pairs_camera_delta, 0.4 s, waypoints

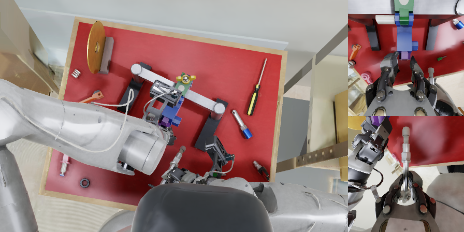R -15 145 1080, -59 -14 80, 49 72 49, 13. L -30 30 1151, 17 -14 97, 90 43 -10, 27. Camera 1255, 0 -17 -99

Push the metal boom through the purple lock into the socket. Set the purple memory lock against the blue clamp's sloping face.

R: position x=+0 y=+0 z=+0 rotation rx=+0.0 ry=+0.1 rz=-0.1 grip=-13 | L: position x=+0 y=-1 z=-1 rotation rx=+0.0 ry=+0.0 rz=+0.1 grip=+11
